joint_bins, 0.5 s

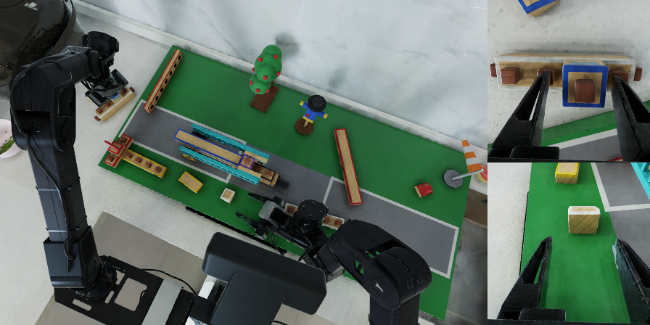R joints 42 128 -34 -78 32 -28, 264 42 55, 15 94 -31, 99 -17 -1, 53. L joints 22 123 -100 34 11 -47, 433 538 51, 14 36 -92, 93 -38 -1, 49. Camera 179 19 740, 27 10 -96, 35 -94 0

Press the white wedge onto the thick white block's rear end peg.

128 128 128 128 128 128 135 108 92 174 98 167 118 124
